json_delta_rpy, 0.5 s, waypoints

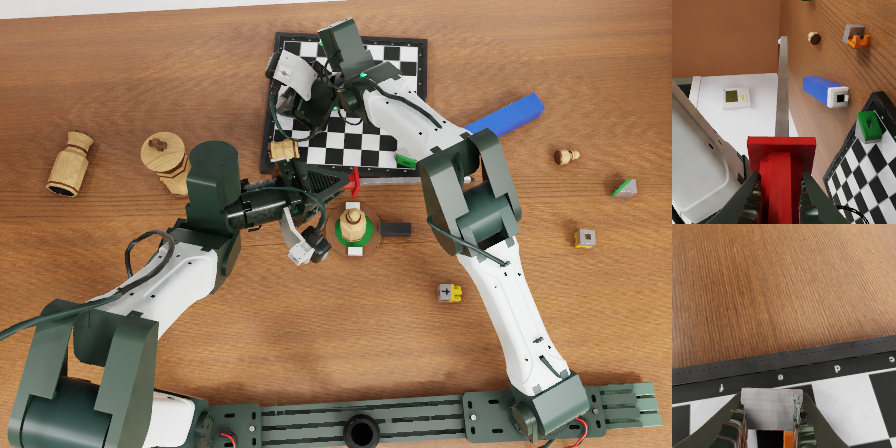R 534 102 32, 23 73 -64, 95 -30 0, 24. L 318 17 175, 29 -93 -22, -5 22 -97, 20. Camera 8 26 895, 33 0 -94, -5 -100 -1

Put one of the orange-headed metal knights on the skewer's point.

{"right": {"position": {"x": -0.8, "y": 0.5, "z": 1.6}, "rotation": {"roll": 0.5, "pitch": -0.2, "yaw": 0.0}, "grip": 0.00}, "left": {"rotation": {"roll": 0.0, "pitch": 0.0, "yaw": -0.1}, "grip": 0.00}}
